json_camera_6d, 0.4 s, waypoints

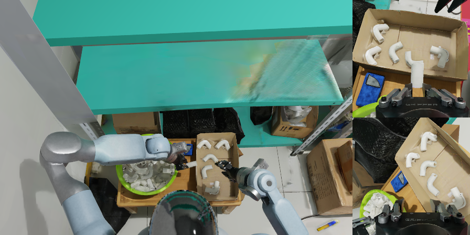R 192 224 1245, -36 0 93, 61 76 23, 52. L 52 223 1314, 41 37 83, 14 88 -46, 20. Camera 1428, -2 -50 -87
{"right": {"position": [0.192, 0.224, 1.245], "rotation": [0.710, -0.651, 0.269, 0.607, 0.759, 0.233], "gripper": 0.052}, "left": {"position": [0.052, 0.223, 1.314], "rotation": [0.899, -0.305, -0.313, 0.138, 0.877, -0.461], "gripper": 0.020}}

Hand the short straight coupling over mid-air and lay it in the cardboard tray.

{"right": {"position": [0.165, 0.202, 1.256], "rotation": [0.774, -0.505, 0.382, 0.520, 0.851, 0.072], "gripper": 0.043}, "left": {"position": [0.123, 0.226, 1.309], "rotation": [0.820, -0.486, -0.304, 0.307, 0.820, -0.482], "gripper": 0.000}}
